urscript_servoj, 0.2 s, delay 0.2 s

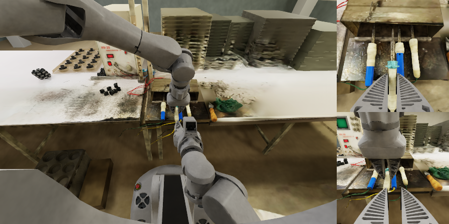R joints -112 -12 -36 -136 8 -35 -41, 220 -48 75, 92 1 -38, 1 -100 0, 33. L joints -19 13 123 -92 -165 4 56, 325 -23 58, 38 1 -93, 0 -100 -1, 20. Camera -225 23 544, 75 0 -67, -1 -100 0
servoj([-1.9547, -0.2114, -0.6250, -2.3805, 0.1329, -0.6085, -0.7116]) # right
rq_move(186) # right
servoj([-0.3236, 0.2285, 2.1411, -1.5971, -2.8819, 0.0755, 0.9825]) # left
rq_move(212) # left

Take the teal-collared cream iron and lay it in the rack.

rq_move(183) # right
servoj([-0.3147, 0.2048, 2.1302, -1.5770, -2.8946, 0.0677, 0.9945]) # left
rq_move(255) # left
